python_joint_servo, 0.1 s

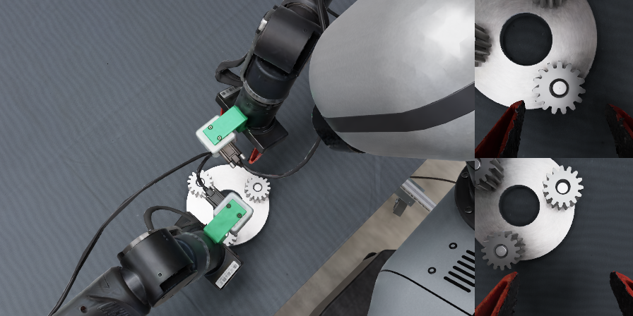R joints 20 160 -53 -30 -79 22, 304 6 91, 4 33 -94, 100 -10 0, 61. L joints -5 132 -35 41 74 -10, 220 140 47, 0 -35 -94, -100 -6 2, 62. Camera 122 193 805, 22 -22 -95, -70 -71 0
right.servo_j([0.347, 2.786, -0.934, -0.518, -1.371, 0.381])
right.gripper.move(0.061)
left.servo_j([-0.085, 2.299, -0.603, 0.709, 1.291, -0.168])
left.gripper.move(0.062)

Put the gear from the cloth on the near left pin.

right.gripper.move(0.062)
left.servo_j([-0.172, 2.166, -0.528, 0.627, 1.255, -0.127])
